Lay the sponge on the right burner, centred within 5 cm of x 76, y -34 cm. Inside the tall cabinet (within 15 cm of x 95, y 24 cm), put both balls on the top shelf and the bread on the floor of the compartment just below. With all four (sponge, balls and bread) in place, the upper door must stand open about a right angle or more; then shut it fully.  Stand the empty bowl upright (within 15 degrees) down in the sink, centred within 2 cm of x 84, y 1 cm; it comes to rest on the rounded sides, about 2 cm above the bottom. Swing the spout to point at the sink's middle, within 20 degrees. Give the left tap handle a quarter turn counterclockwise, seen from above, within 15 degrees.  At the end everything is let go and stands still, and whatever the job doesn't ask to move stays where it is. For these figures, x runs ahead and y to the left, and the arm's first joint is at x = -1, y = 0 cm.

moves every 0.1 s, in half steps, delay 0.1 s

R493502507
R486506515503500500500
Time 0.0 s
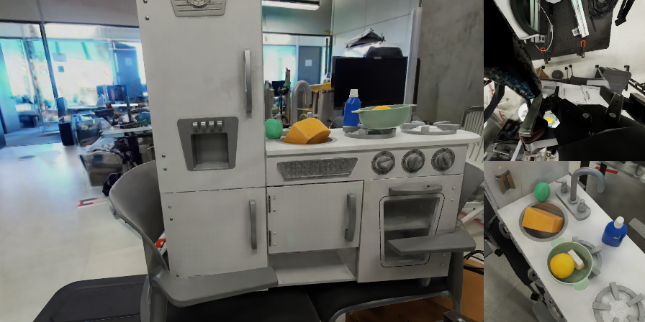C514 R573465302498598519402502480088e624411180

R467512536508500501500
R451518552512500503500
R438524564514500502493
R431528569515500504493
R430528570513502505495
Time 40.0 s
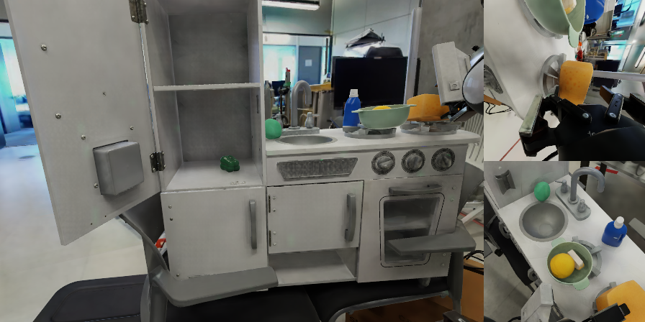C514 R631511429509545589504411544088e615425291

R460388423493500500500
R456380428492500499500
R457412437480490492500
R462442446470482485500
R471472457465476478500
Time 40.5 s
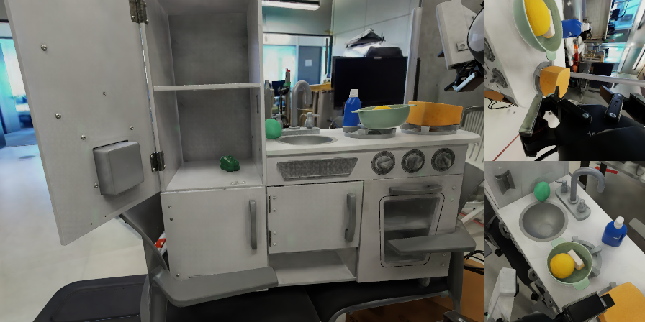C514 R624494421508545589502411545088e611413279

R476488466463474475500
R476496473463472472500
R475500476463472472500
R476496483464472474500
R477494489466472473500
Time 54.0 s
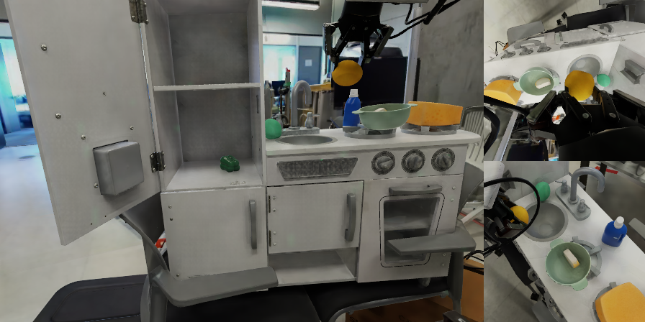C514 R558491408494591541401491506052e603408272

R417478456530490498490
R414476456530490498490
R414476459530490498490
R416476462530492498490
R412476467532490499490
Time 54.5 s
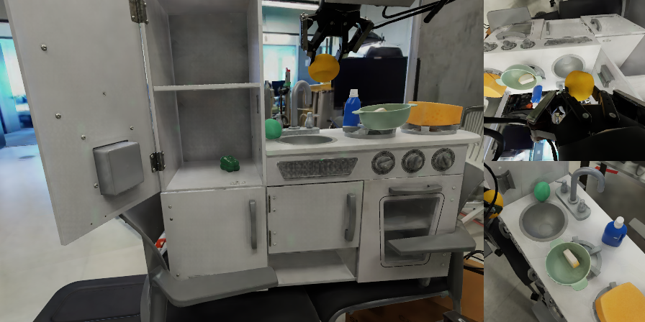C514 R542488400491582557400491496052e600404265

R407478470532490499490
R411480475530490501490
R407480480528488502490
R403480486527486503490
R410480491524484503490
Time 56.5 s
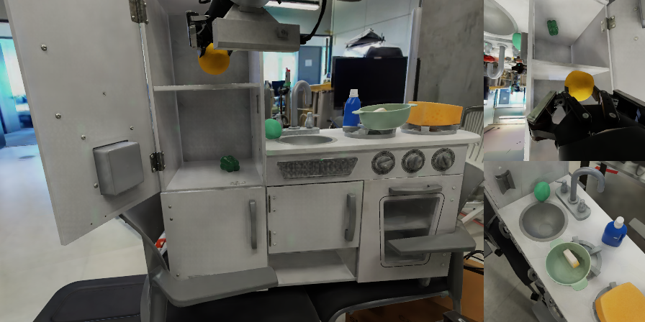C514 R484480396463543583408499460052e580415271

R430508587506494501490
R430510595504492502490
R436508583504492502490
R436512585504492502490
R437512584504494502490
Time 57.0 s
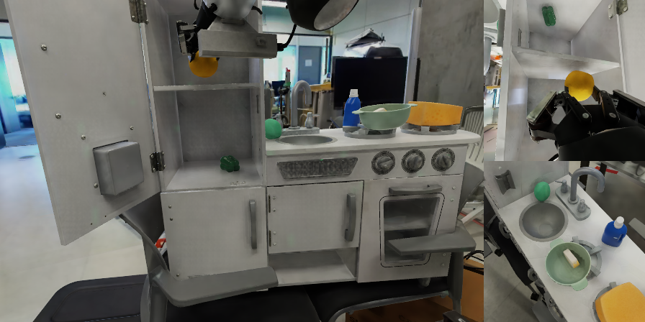C514 R477481409463543583409500459052e575425280

R443508571504494502490
R447510567505496504490
R453510565507498503490
R458510562
R466508552
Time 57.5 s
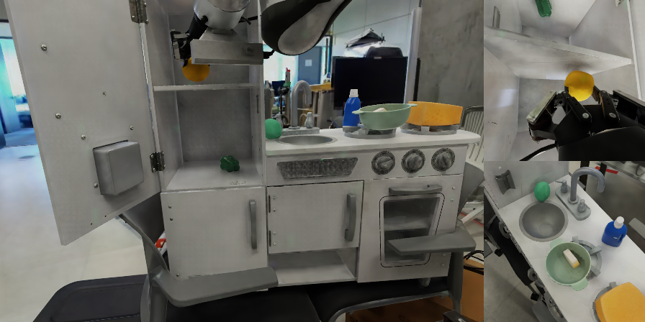C514 R471482418461543581410499457052e573437288

R469510547
R475512540
R476512539
R478512535
R482514533
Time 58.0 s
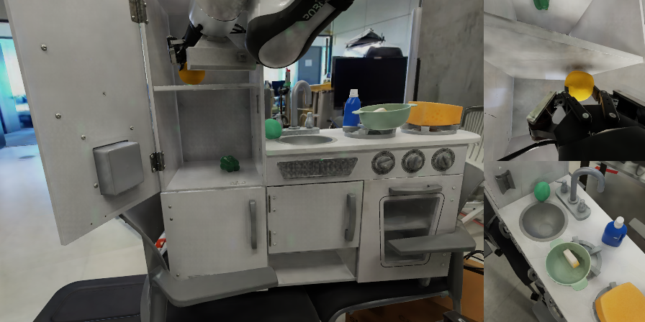C514 R468483423460542582410500456052e571445292

R484516529
R487516527
R488514524
R491510521
R491508519
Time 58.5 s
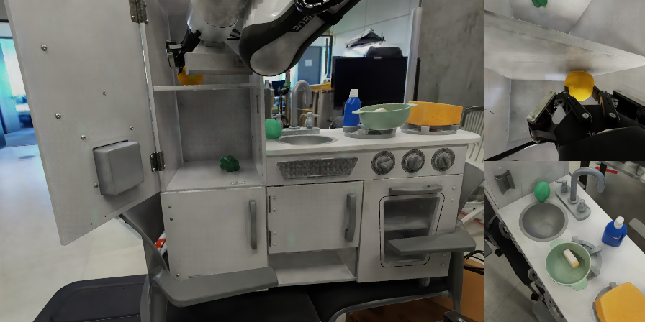C514 R467485425460541582410500456052e570450294

R494508516500504500527
R493508515500504500527
R495508513500502500527
R495508513501502502519
R495508513501502502510
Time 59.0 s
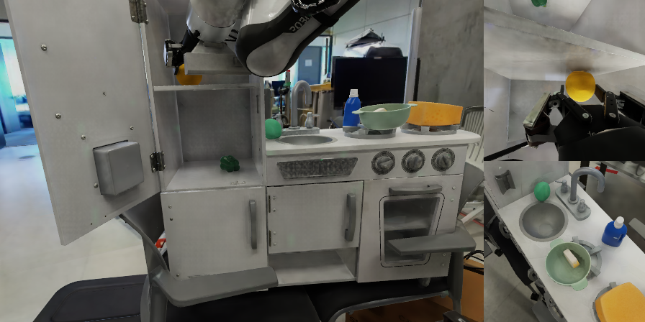C514 R466485425460542582410500456073e570451294

R495508513
R494508512
R491508511
R491508511
R491508511
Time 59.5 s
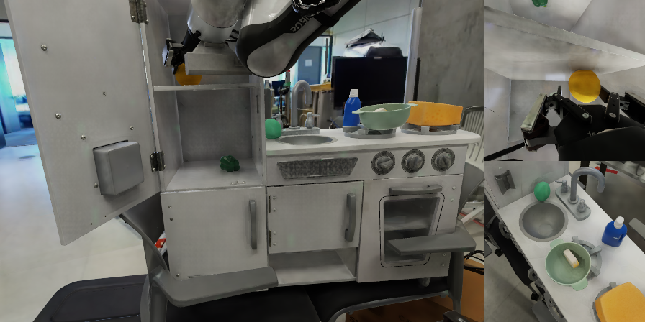C514 R466485426460542582410499456079e570451294

R494508512
R494508512
R494504512
R495498511
R495494511
R497492510
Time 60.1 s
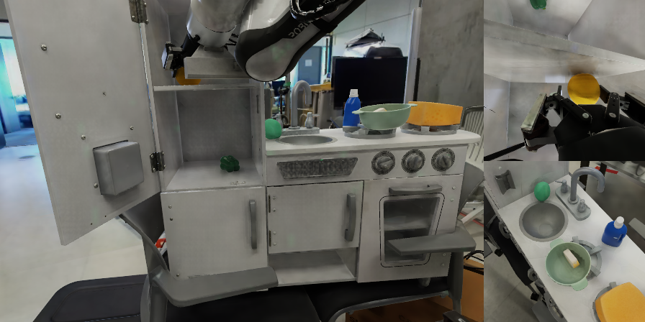C514 R466487426460542581410499456079e570453295

R497492510
R497494510
R497494510
R497494510
R497494510
R497494510
R497496510
R497498507
R499500506
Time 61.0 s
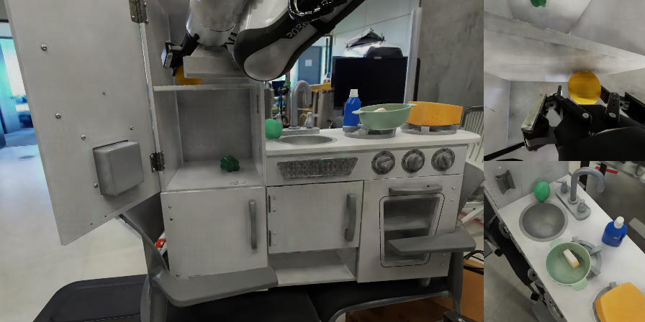C514 R466486427460541582410499457079e570454295

hold
hold
hold
hold
R500498497
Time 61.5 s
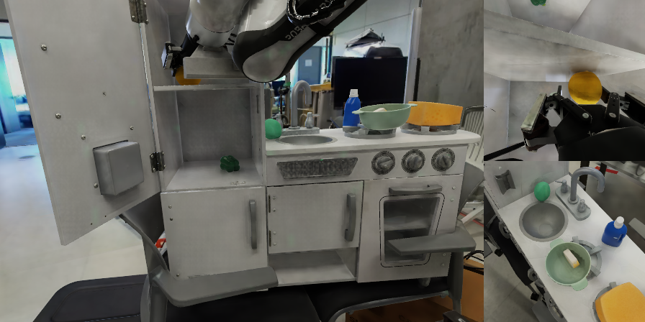C514 R466486427460541582410499457079e570455295

R503498493
R507494483
R512492472
R521488453
R530482439
R544480424
R556480413495502496500
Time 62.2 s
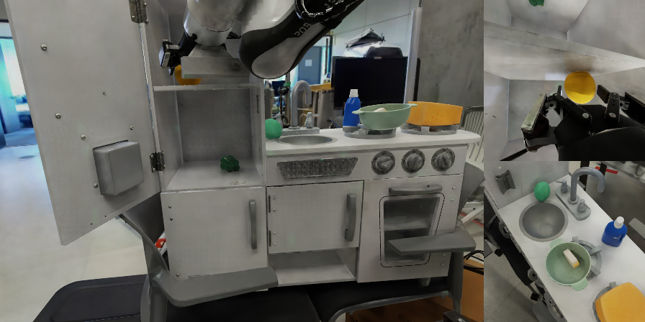C514 R465485423459539583410500456079e570449293

R569484401490504497500
R578490392488504497500
R574496405488504497500
R579500401487504495500
R580502396485502496500
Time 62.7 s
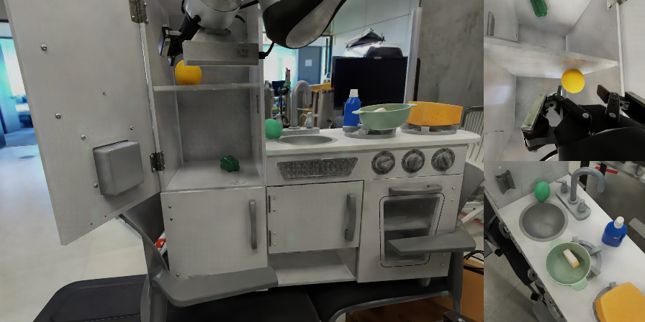C514 R469481411460541582410501456079e572432284

R576504404486502498500
R585504402486502498500
R595504402486504498500
R585506419489504498500
R594508432483502493500
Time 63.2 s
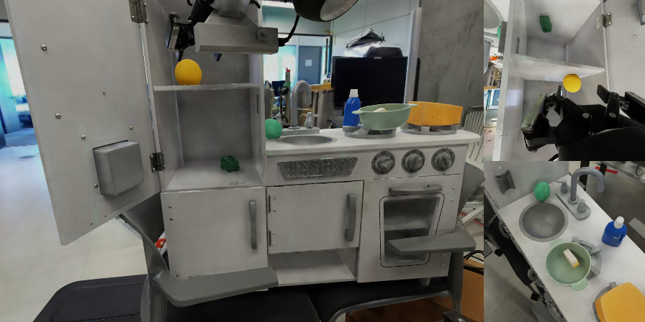C514 R477481398461546580410501456079e577419275

R601512442476502488500
R612518457470500482500
R618520465469500481500
R621522470469498481500
R623524473470498479500
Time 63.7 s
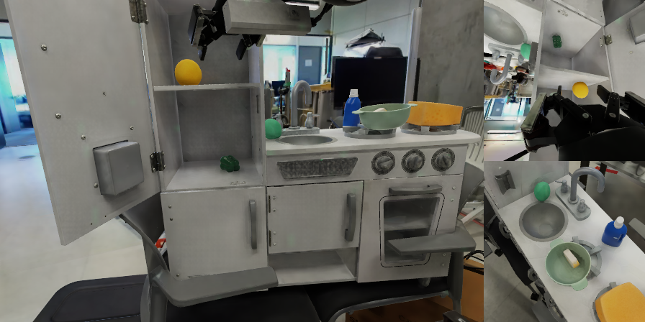C514 R488482394466557575410503457079e583412270

R626526473471498477500
R626526473470498475500
R605520471475500479500
R602520478474500477500
R603522485470500475500
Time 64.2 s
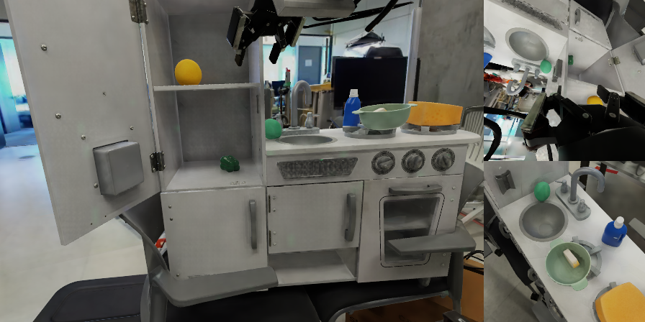C514 R508486395474574561412507454079e594408270

R587518487475500479500
R582516508486488483500
R577516526495474486500
R571524545502464489500
R562530562506456491500
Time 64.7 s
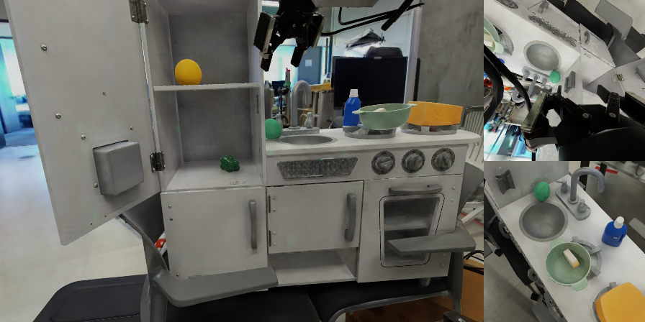C514 R521489397478583551417512445079e599408271

R545532573510452493500
R532532583512450496500
R526532587513450498500
R521530591512450499500
R519528592513450501500
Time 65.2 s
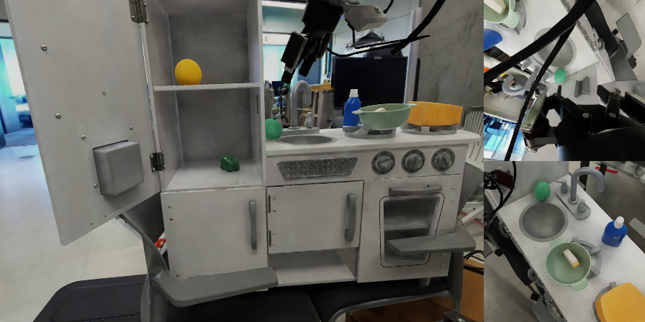C514 R529495409468583547440521423079e607415281

R518528590512450499500
R517532586510450497500
R513536584510450497500
R496544574507462500500
R486548562503476500500
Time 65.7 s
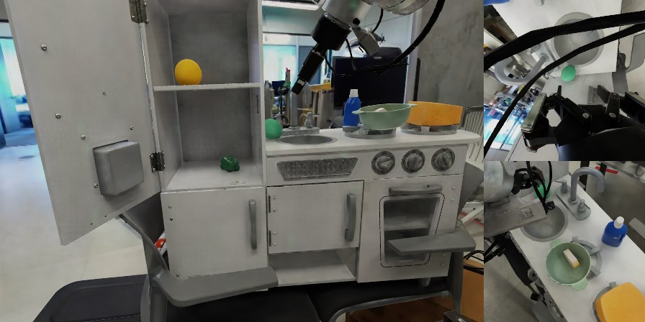C514 R534500424456580541469529410079e615429294

R475548547501486502500
R470542534500492500500
R470534524
R476526517
R482520516
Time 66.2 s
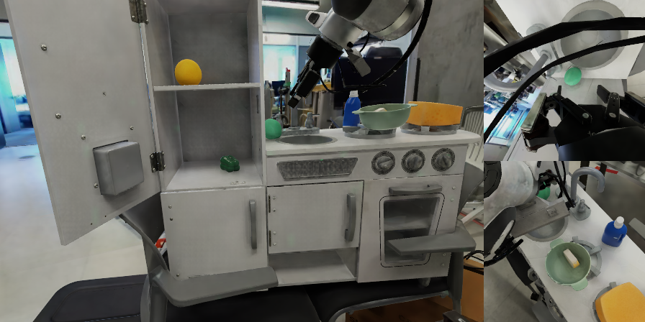C514 R531508431451579537476529407079e614442302

R487520512
R493516510501502494500
R494518509500502493500
R496518508501502492500
R496520508501502492500
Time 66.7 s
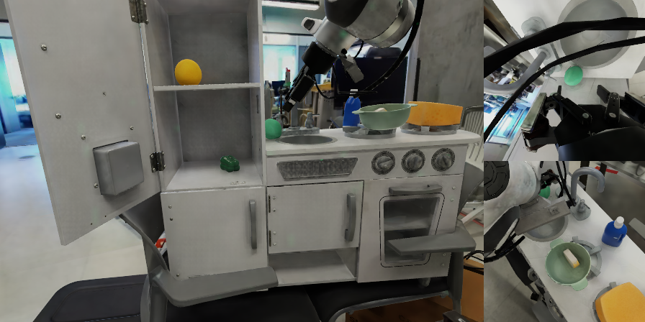C514 R528510433450578537476528407079e612445304

R497516507501502492500
R499512506501502492500
R502508503501502492500
R504506502501502492500
R504506502501502492500
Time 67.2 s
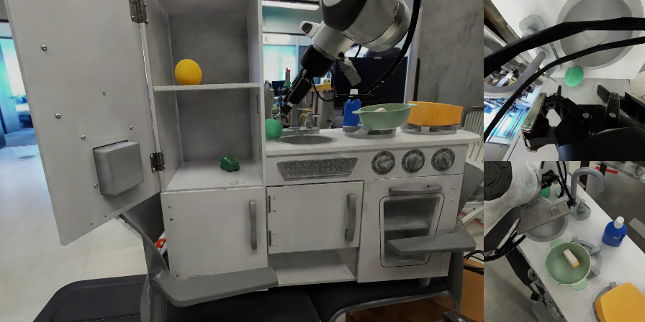C514 R527512434449578537476528407079e611447304

R504506502501502492500
R503508500501502492500
R503508500501502492500
R503508500501502492500
R503508500501502492500
R503508500501502492500
R502506499501502492500
hold
R503496498
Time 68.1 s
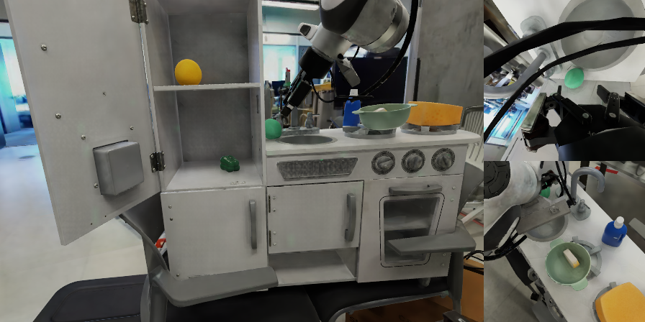C514 R527513434451579537478530407079e610447304

R506494498
R507494500
R508496497
R506496498
R505496497
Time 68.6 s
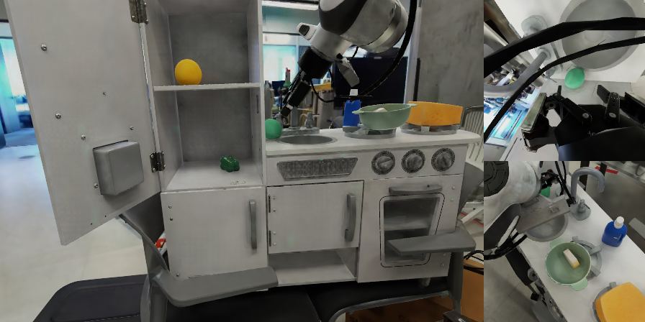C514 R527513434452579538478530407079e609447304

R505496497
R505496497
R505496497
R505496497
R504498495
R504498495
R504498495
R504498495
R504500495
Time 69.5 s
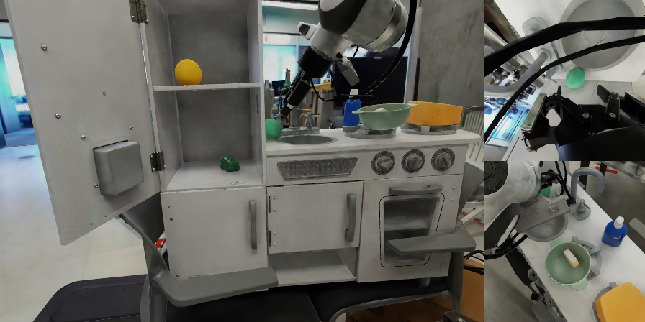C514 R527513435453579538476530408079e609447304

R503500493
R501500494
R500502493
R500502493
R500502493
R501502494
R498506497
R496510501
R490520507
R485526510
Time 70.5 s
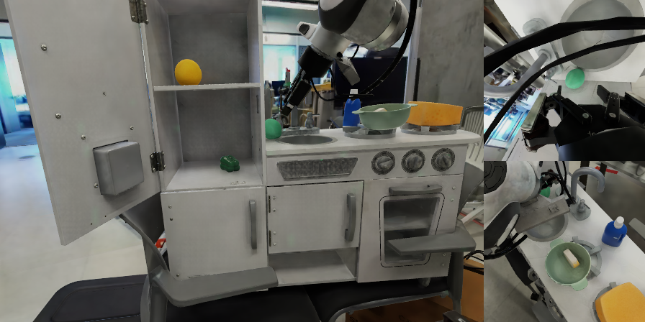C514 R528513434453580538477530408079e609447304

R478536521
R472544530
R468550535
R468550538
R476540535
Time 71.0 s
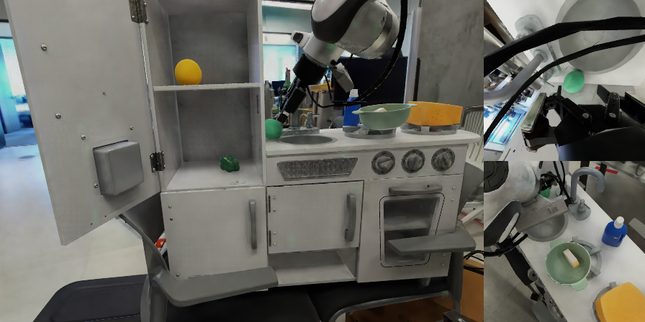C514 R525518435455581537477529407079e605451305

R480536534
R485530530
R487528529
R489526525
R490526524
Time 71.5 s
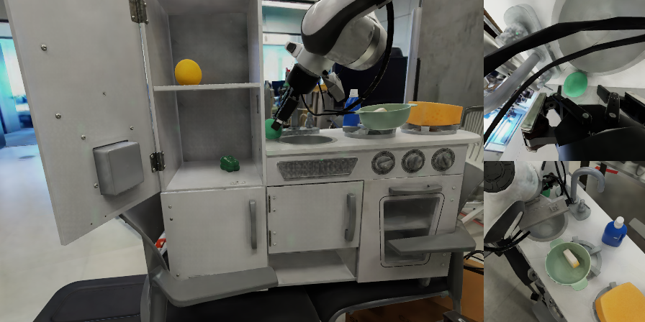C514 R522522438454581537476529407079e601457307

R492526523
R492526523
R492526520
R494524519
R496522518
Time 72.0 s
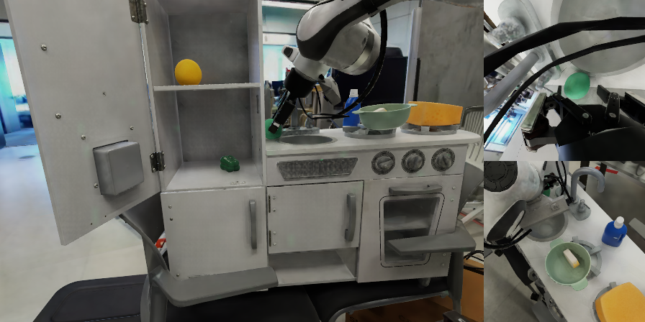C514 R520525439454581537476529407079e598462307

R499518516
R500516514
R502516513
R504516512502498503460
R503516510502498503460
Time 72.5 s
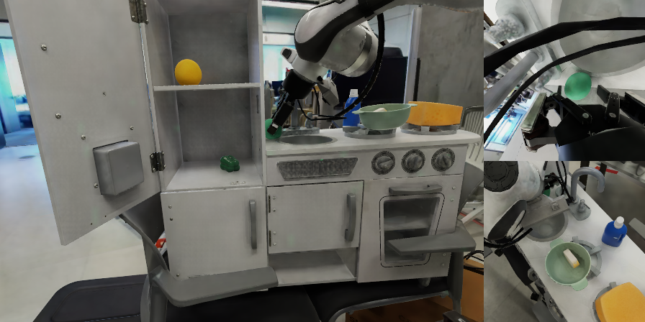C514 R519525440454581537476529407077e596464307

R503516510502496503460
R503516510502496503460
R503516510502498503460
R500516510502498503460
R500516510502498503460
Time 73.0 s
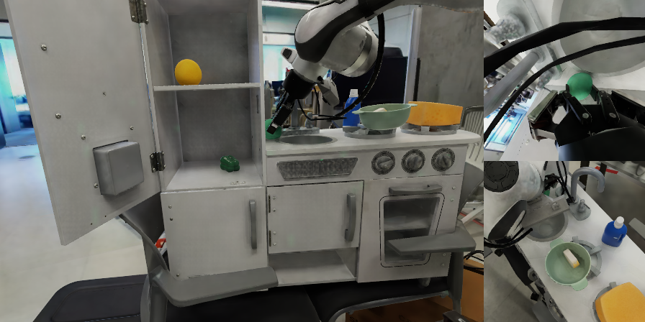C514 R519525440454581537476529407049e596464307

R500516510502498503460
R500516510
R500516510
R501514509
R500512507
R499510506
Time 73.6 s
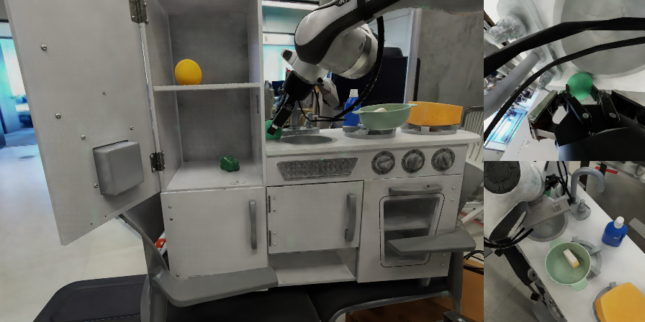C514 R519526441454580538476530408049e596465307

R500510503
R498510501
R500510500
R499508498
R499510498
R499510498
R499508498
R500506497
R502504496
R506496491498504504490
R509490486498506504490
R517476476496512505490
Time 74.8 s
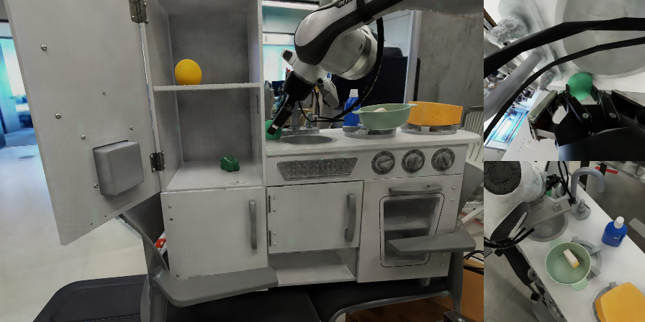C514 R519526442454580538476531408048e595466307

R523464464494516505490
R532448452494522505490
R540438442492526503490
R547432432491528501490
R553434423488530501490
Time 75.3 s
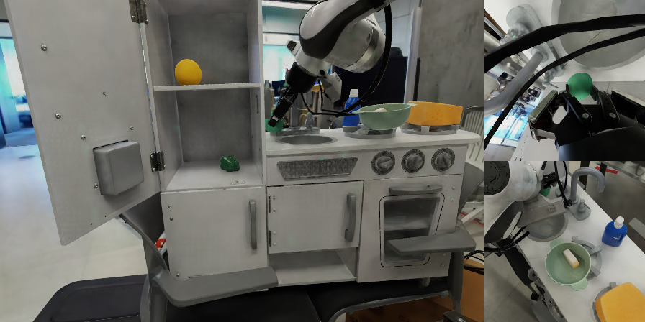C514 R521519440454578543465529411048e600456306

R552438411490534503490
R550442405491538504490
R542450394493542507490
R537456387494544509490
R536460383496546508490
